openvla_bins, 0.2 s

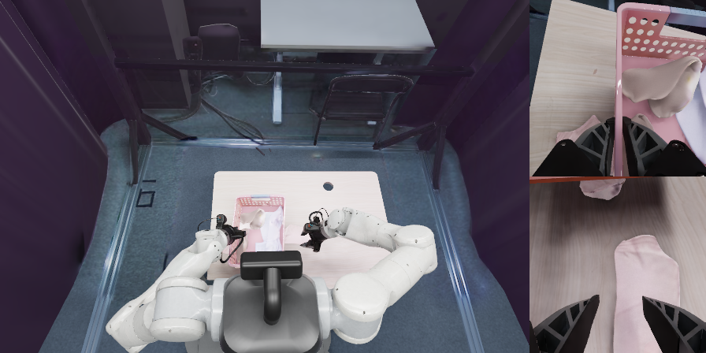R 167 268 1382, -52 41 75, 7 -85 51, 43. L -120 215 1315, 27 -7 96, 96 -9 -28, 6. Camera 1367, 3 -51 -86

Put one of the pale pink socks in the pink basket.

126 130 132 128 128 128 140 128 128 128 128 128 128 0
